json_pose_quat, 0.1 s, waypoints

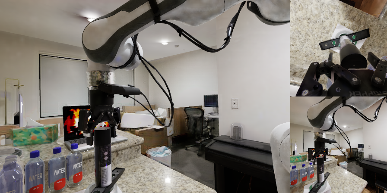R 455 181 245, -1 0 -100, -24 97 0, 88. Camera 39 399 377, 71 -70 2, -70 -71 -2
{"arm": {"position": [0.455, 0.181, 0.245], "rotation": [0.003, 0.120, -0.993, 0.001], "gripper": 0.088}}

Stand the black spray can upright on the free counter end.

{"arm": {"position": [0.455, 0.181, 0.247], "rotation": [0.000, 0.120, -0.993, 0.002], "gripper": 0.034}}
